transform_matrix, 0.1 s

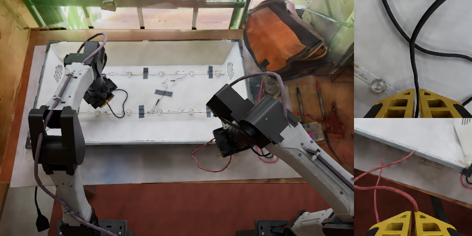R 220 -90 227, 13 9 -99, 35 -94 -4, 2. L 420 288 49, 2 0 -100, 70 -72 1, 2. Camera -3 42 966, 37 0 -93, 0 -100 0
right matrix: 0.930 0.345 0.127 0.220 0.335 -0.938 0.093 -0.090 0.151 -0.044 -0.987 0.227; gripper: 0.002
left matrix: 0.715 0.698 0.017 0.420 0.699 -0.716 0.002 0.288 0.014 0.011 -1.000 0.049; gripper: 0.002

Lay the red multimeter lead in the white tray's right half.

right matrix: 0.873 0.442 0.204 0.262 0.431 -0.897 0.099 -0.082 0.227 0.002 -0.974 0.238; gripper: 0.000
left matrix: 0.726 0.687 -0.018 0.409 0.688 -0.726 0.002 0.281 -0.012 -0.014 -1.000 0.041; gripper: 0.000
